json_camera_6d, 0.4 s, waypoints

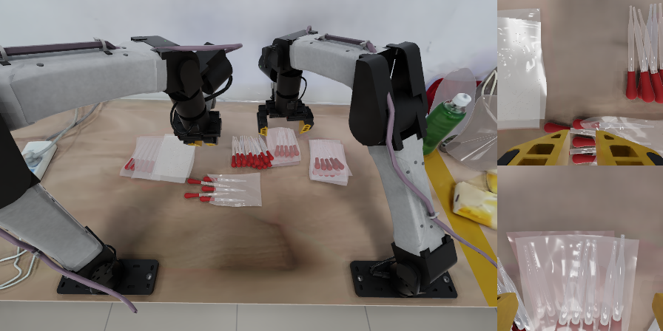R 101 -103 694, 3 61 79, 100 -6 1, 94. L -108 -59 579, 1 38 92, 100 0 -2, 16. Camera 562, -2 -55 -83
{"right": {"position": [0.101, -0.103, 0.694], "rotation": [-0.058, -0.789, 0.611, 0.998, -0.062, 0.014], "gripper": 0.094}, "left": {"position": [-0.108, -0.059, 0.579], "rotation": [0.011, -0.924, 0.383, 1.000, 0.005, -0.018], "gripper": 0.016}}

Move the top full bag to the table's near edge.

{"right": {"position": [0.102, -0.092, 0.710], "rotation": [-0.056, -0.778, 0.626, 0.998, -0.067, 0.007], "gripper": 0.094}, "left": {"position": [-0.108, -0.059, 0.579], "rotation": [0.012, -0.924, 0.383, 1.000, 0.006, -0.019], "gripper": 0.016}}
